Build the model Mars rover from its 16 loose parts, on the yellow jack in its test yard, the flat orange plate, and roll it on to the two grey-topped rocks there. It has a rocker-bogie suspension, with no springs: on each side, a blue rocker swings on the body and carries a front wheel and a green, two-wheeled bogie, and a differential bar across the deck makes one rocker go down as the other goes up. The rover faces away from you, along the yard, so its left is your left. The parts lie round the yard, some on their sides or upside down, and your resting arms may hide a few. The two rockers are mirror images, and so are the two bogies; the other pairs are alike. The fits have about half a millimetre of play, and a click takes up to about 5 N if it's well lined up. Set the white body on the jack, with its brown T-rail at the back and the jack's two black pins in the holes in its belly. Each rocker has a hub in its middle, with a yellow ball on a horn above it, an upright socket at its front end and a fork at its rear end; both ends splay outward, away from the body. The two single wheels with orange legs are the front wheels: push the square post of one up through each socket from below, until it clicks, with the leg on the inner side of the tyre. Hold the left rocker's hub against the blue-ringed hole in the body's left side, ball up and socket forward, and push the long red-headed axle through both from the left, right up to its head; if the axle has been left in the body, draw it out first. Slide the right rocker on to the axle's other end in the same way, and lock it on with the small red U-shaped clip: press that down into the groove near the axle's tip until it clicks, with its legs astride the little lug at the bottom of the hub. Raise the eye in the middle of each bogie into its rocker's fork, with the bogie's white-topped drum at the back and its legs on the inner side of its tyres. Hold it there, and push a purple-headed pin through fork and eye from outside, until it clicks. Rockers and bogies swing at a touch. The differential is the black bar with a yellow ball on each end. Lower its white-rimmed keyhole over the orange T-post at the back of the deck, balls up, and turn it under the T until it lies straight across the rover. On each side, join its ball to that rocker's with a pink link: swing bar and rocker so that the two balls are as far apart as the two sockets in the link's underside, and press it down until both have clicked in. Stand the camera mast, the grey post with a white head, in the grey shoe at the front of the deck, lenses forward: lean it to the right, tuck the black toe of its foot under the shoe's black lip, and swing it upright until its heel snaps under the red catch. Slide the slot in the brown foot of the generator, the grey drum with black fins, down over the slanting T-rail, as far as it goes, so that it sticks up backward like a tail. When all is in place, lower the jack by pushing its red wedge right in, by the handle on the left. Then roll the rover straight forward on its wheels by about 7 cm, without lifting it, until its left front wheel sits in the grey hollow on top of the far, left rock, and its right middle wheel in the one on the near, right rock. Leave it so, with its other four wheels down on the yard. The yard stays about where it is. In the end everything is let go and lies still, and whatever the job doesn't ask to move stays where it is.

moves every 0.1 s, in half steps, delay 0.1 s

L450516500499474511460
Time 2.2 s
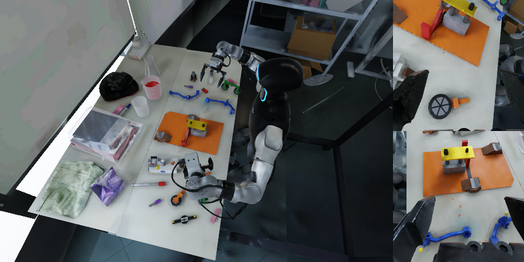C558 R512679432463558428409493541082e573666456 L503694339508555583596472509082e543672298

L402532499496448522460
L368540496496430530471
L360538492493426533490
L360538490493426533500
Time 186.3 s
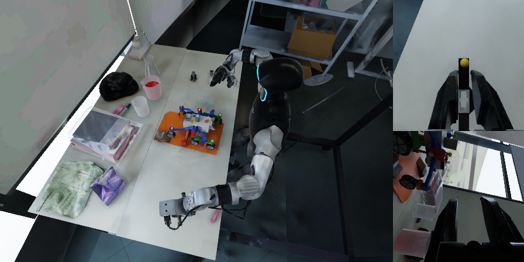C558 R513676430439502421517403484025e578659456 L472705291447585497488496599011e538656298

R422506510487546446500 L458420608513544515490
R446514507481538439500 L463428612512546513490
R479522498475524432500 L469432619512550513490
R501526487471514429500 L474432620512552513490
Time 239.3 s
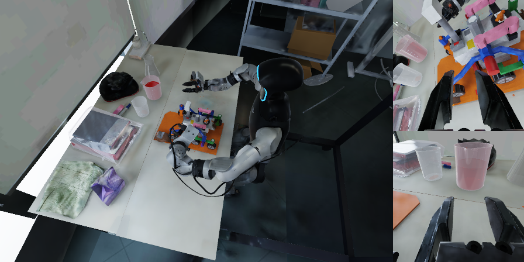C558 R479706456400507504503498600035e562676451 L487684369511544589578551465021e521656313

R587526617499564511500
R599524613500564508500
R603526608500562508500
R570514570502540506500
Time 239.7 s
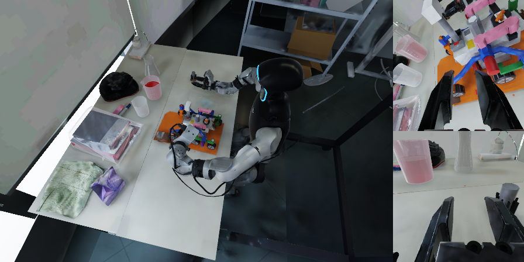C558 R495711476409502542542500591035e568680450 L487684369511544589578551465021e521656313

R533504534501518504500
R509498510
R507504504
R506506500
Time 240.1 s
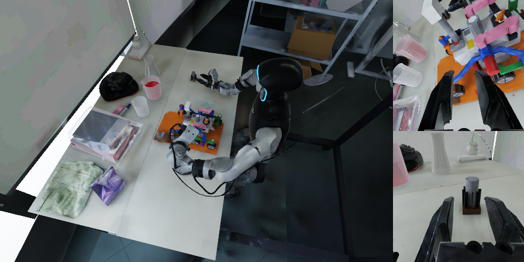C558 R501712483415500553553501585035e569682449 L487684369511544589578551465021e521656313

R506504500
R506504500
R504504499
hold
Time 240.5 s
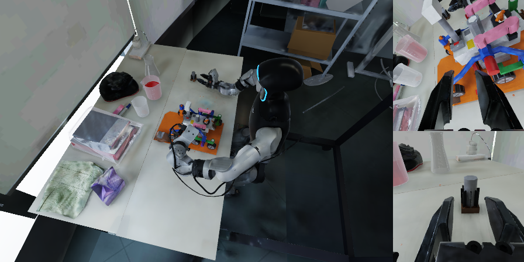C558 R501712483415500553553500585035e570682449 L487684369511544589578551465021e521656313

hold
hold
R487496512
R473492522501496502500
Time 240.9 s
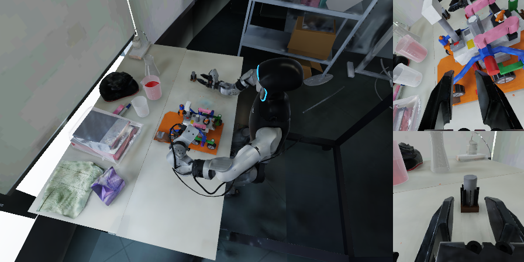C558 R501712483415500553553500585035e569682449 L487684369511544589578551465021e521656313

R461494530
R457498533
R466500528
R476502524
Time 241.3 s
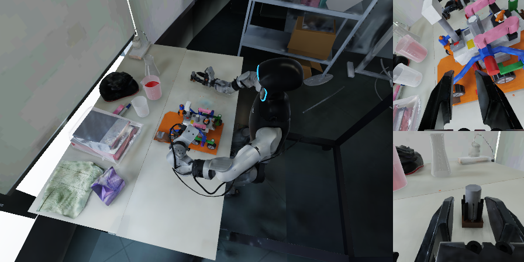C558 R495711487414499551551501586035e565684447 L487684369511544589578551465021e521656313

R487502514
R494500508
R497498503500502500464
R496500499498500501464
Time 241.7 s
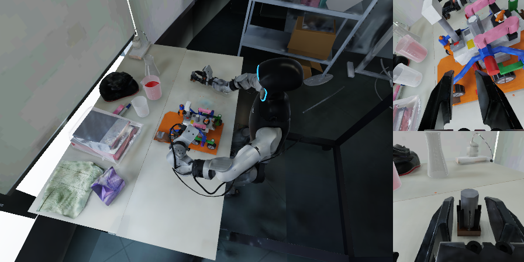C558 R493712490415499552552500585030e562685445 L487684369511544589578551465021e521656313

R495500497498500501476
R495500497498500501476
R496500499500500500476
R498488499
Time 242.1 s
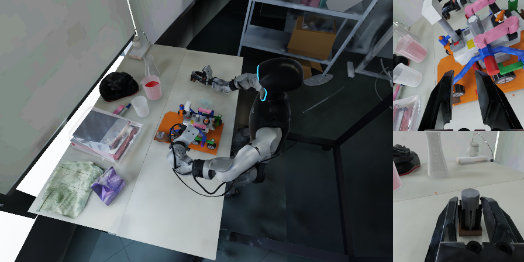C558 R492712489415500552552500585025e562685445 L487684369511544589578551465021e521656313

R499476498
R499452496
R498440492
R497460488
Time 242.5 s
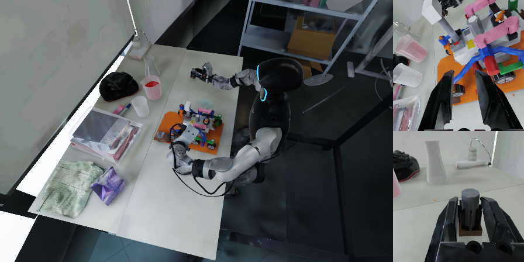C558 R493705491415499553553500585025e564681449 L487684369511544589578551465021e521656313

R496488487
R500502492
hold
hold
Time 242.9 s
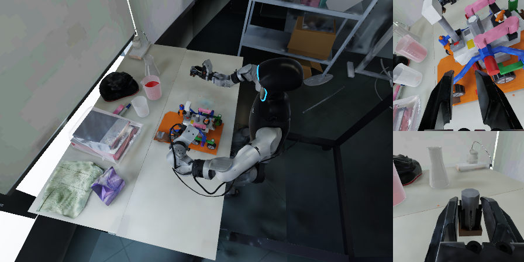C558 R492702490415500552552501585025e565676451 L487684369511544589578551465021e521656313

R502496501
hold
hold
hold
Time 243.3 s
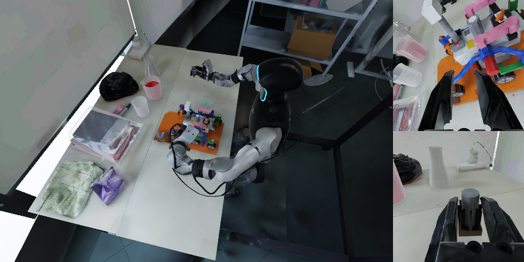C558 R492702490415500552552500585025e566676452 L487684369511544589578551465021e522656313

hold
R501474454501478504490 L521496463509502489500
R505448407500454508490 L539494424517506479500
R505434370501436510490 L565486415525506478500
R504434353499430513490 L579480426525506485500
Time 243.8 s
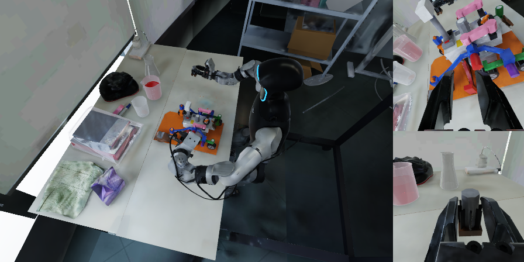C558 R494696482408497539539499592025e570671454 L492685360515538591582546467021e525657309

R511436356502434514490 L597488454512504499500
R518436358504436515490 L607498482499502511500
R526438357507438519490 L608524528482500518500
R530440358510438520490 L602548565476502517500
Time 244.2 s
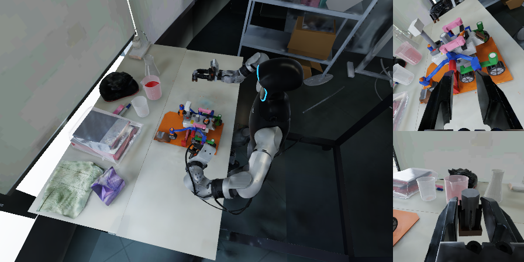C558 R495684459401489501501497600025e574662456 L506682351511534593582550472021e537653299

R537446359512440521490 L568544556480504510500
R541448359515442523490 L536530525488504503500
R552454360518442526490 L509514504
R559454363523442529490 L504508499
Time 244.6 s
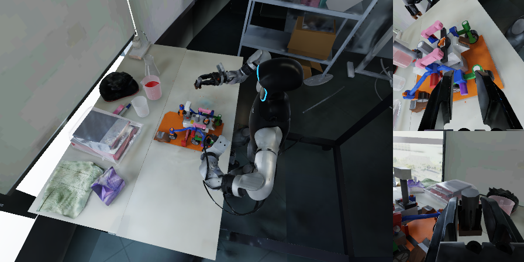C558 R501675434409479464466486593025e575658456 L516686359509544589578553466021e543648296

R569456368526444534490 L506506498
R578458372531444535490e508494500 L506506498
R581478375538446537490 L506506498
R575496377543450542490 L504504499
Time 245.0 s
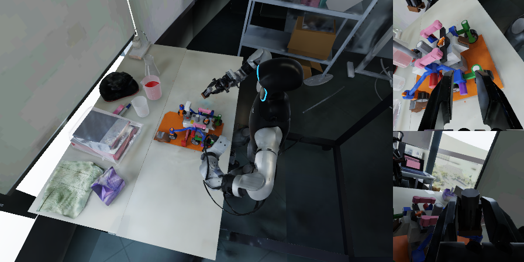C558 R513668411432473432442462572025e575658456 L516687359510544589578553466021e543648296

R558524384549454546490 L502504499
R546550391552460545490
R523582400558470544490
R508602404560474543490
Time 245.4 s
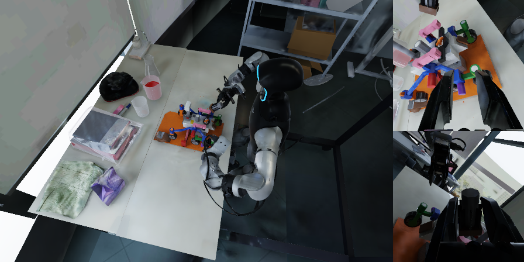C558 R523672390461483409442428538025e573663456 L516687358510544589578552466021e543648296

R500572440539486528490
R499538475520494511490
R499512496
hold
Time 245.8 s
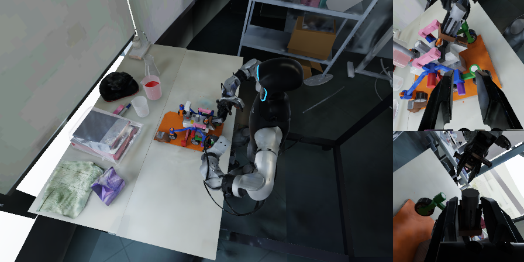C558 R524683381471499404453413515025e569671454 L516687358510544589578552466021e543648296

R501496496
R501496496
R501496496
R501494498
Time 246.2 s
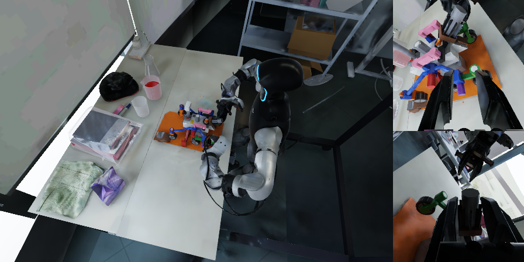C558 R523684381471500404452413514025e569671454 L517687359510544589578552466021e543648296

R501494498
hold
hold
hold
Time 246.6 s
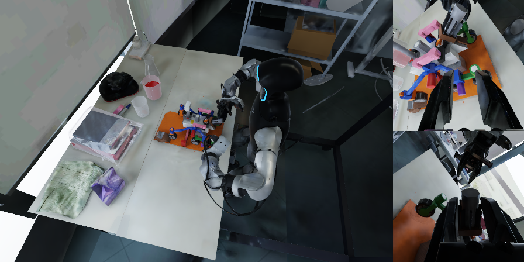C558 R524683381472499404452414515025e569671454 L517687359510544589578552466021e543648296

hold
R501504502498500501490
R502510501496500501490
R503514503
R503516503499500502490
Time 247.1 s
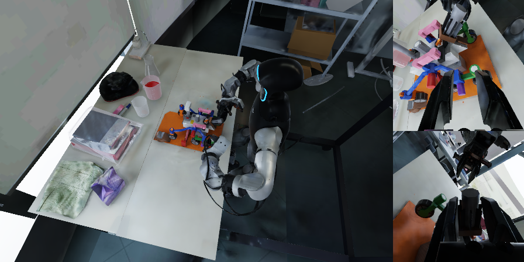C558 R524683381471497404452414517025e569672454 L517687359510544589578552466021e543648296

R503512503
R504512501
R506510500
R506510500
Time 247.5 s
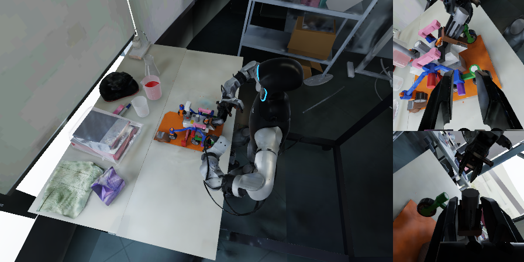C558 R524685381471496404453414517025e569673453 L517687359510544589578552466021e543648296

R506510500
R506512498
R508514498
R508514500
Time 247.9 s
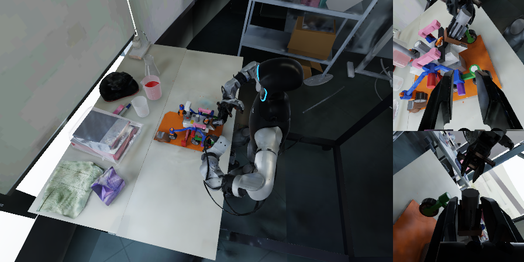C558 R525686380471496404453414518025e569674453 L517687359510544589578552466021e543648296

R508516500
R510516499
R510518499
R510516499
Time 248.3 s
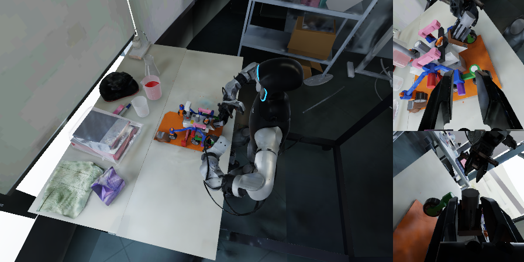C558 R526688380471496404453414518025e570675453 L517687359510544589578552466021e543648296

R508514500
R508512498
R508512498
R508512500
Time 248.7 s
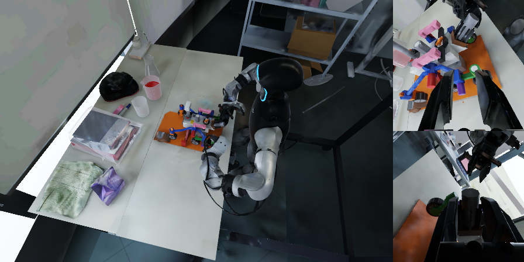C558 R527690380471496404453413517025e571676452 L517687359510544589578552466021e543648296

R508514500
R508512500
R506510498
R504506499
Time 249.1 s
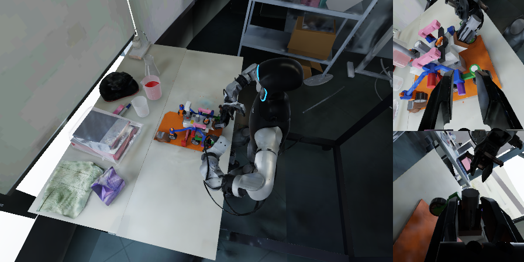C558 R527691380471496404453413517025e571676452 L517687359510544589578552466021e543648296

R504506501
R504506501
R504506501
R504506499
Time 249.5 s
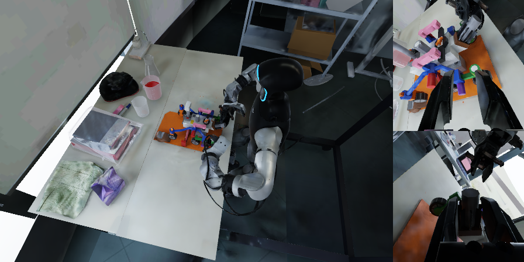C558 R527691380471496404453413518025e571676452 L517687359510544589578552466021e543648296

R504504499
R502504499
R502504499
R502504499
R502504499
R502504499
hold
R500500500500500500514 L451482502489496499478
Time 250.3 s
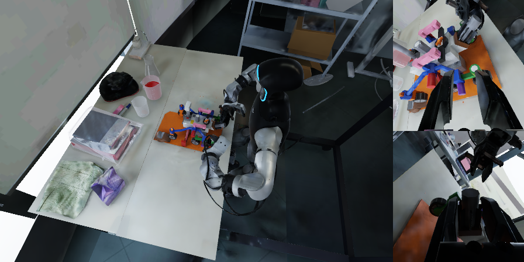C558 R527691380471495404453413518025e571677452 L517687359510544589578552466021e542648296

R498498501500500500513 L401464503479490500478
R505500526500500500510 L358454505476480494491
R511496553 L351460501474474491500
R489466555505510480500 L348488498476462480500
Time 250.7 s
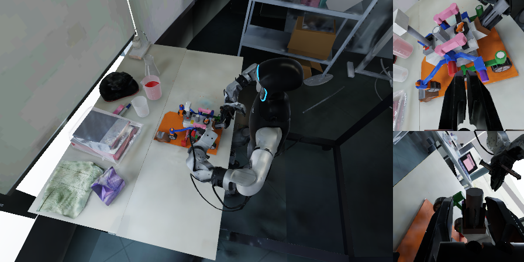C558 R529693382472498404452414516036e571674453 L501683360508555583580546462000e534649301

R461434544513516459500 L345510496478452475500
R432412524514524438500 L375544500488444460500
R424424511513528428500 L404564500495438447500
R423446507512530420500 L460594499504444441500
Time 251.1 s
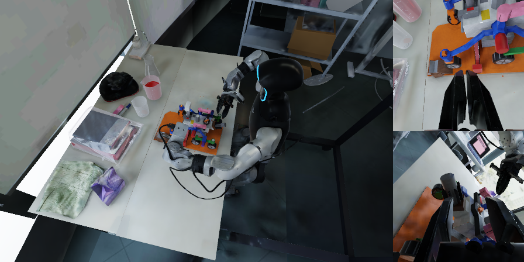C558 R523684390467518407433426510036e571659456 L478689363500564577595525479000e521653314

R428464510516528416500 L497614503508450441500
R427482513520528415500 L529622506514460446500
R429492514520528417500 L540618516515470450500
R427518521522530417500 L524566510511482472500
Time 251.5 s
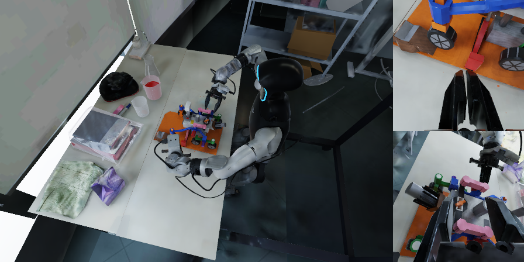C558 R510678390469544416408463514036e564652455 L480712364503561579599487507000e519664318

R425538528524534416500 L498514507506490492500
R449532527518526445500 L487488499
R469512523509518474500 L490490503
R485494515503510497500 L492490502
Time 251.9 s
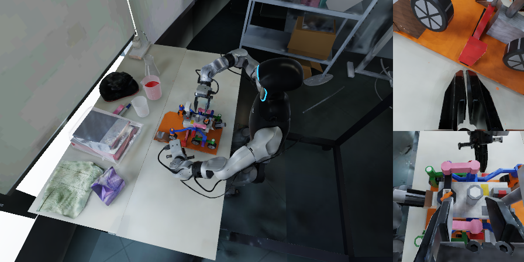C558 R501684392482565426403501525036e548653450 L482718365503559581597478512000e520669319

R487484504499506504500 L492490502
R488482501498504507500 L494490502
R487480499498502507500 L494492502
R487482499498502507500 L496494501
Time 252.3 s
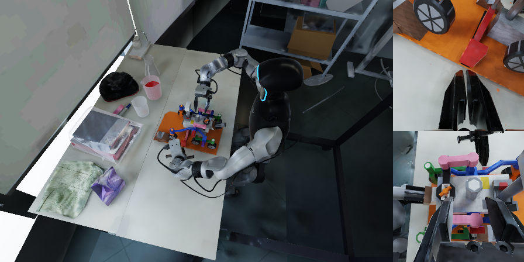C558 R501685393483566427404504526036e548653450 L482717365503558581597478512000e520669319

R490488501500502506500
R496494499
hold
hold
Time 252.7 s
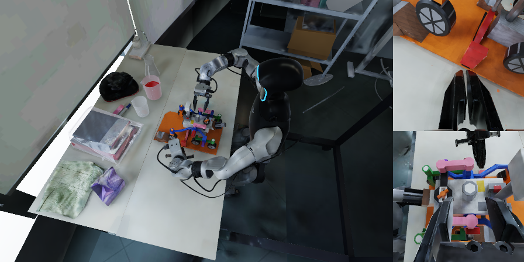C558 R499683393480565426404502527036e548652450 L481717366502558581597479512000e520669319

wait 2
L502498506504500501500
L501494510509500504500
L501492512509502504500
L504496513511502503500
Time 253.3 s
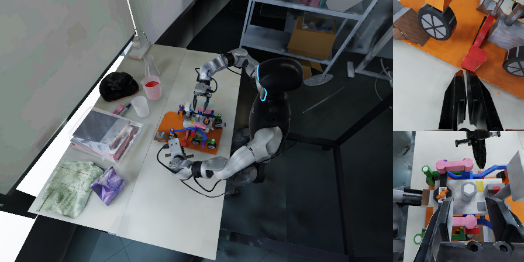C558 R499683393480565427404501527036e548652450 L481716366501556583597480512000e520669319

L506498515513502501500
L506500513511500501500
L506502513511500501500
L508504514512500499500
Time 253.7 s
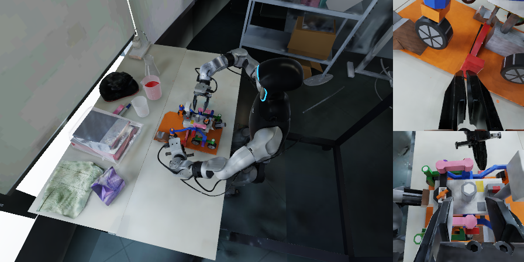C558 R499683393480565427404501527036e548652450 L481715369501550586598480510000e520671320

L506504513512500499500
L506502515512502499500
L509502518515502500500
L510502520512502499500
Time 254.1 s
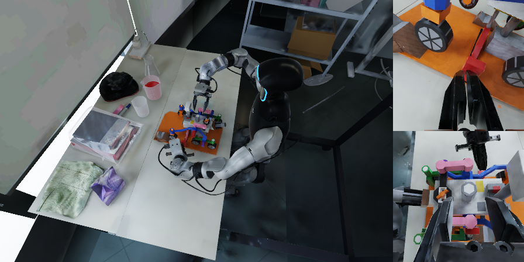C558 R499683393480565427404501527036e548652450 L481715370500545589597480511000e521673321

L513500523514504498500
L515500529514504498500
L514500527515504500500
L515500531516506499500
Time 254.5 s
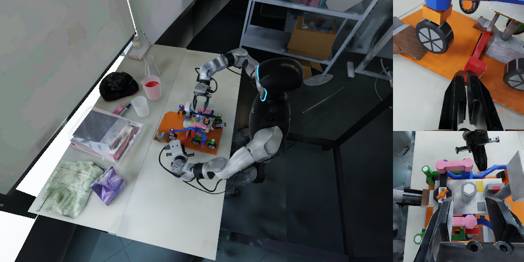C558 R499683393480565427404501527036e548652450 L481715371498540592597479511000e521675322

L515498531516506499500
L509502516512502499500
L507504509508500500500
L508504512508500500500
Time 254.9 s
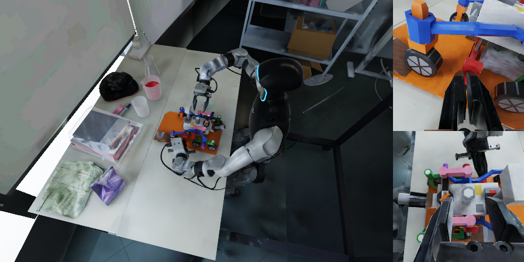C558 R499683393480565427404501527036e548652450 L483714376501531595597478506000e521678325

L508504514508500498500
L509506516506502498500
L512504520
L514504519
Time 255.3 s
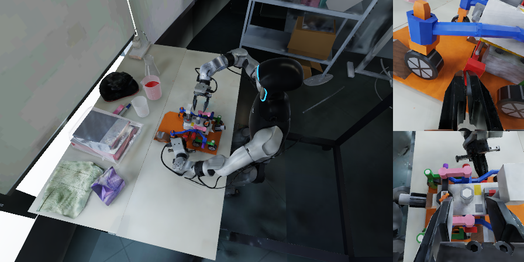C558 R499683393480565427404501527036e548652450 L483715378500528596597478507000e522679326

L514504519
L514506521
L516506518
L516506520
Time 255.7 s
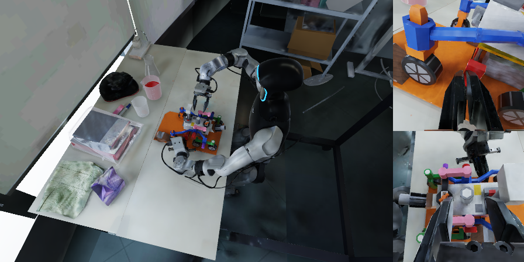C558 R499683393480565427404501527036e548652450 L483714379499527596597478507000e522679326

L516506520
L516506520
L515506516
L514506513
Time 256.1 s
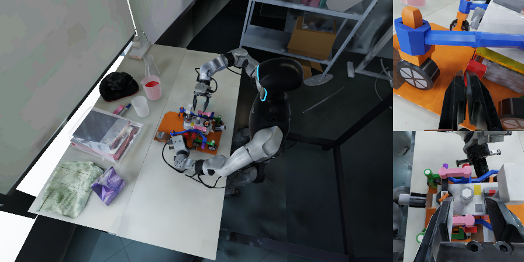C558 R499683393480565427404501527036e548652450 L483714381499527596597478508000e522679326

L513506511
L513508511
L513506511
L513506509
L512506507
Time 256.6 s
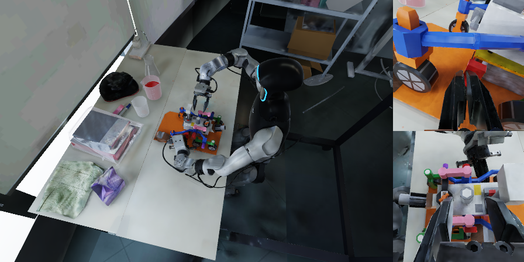C558 R499683393480565427404501527036e548652450 L484714382499527596597478507000e522679326

L509504504
L507502504
L505502503
hold
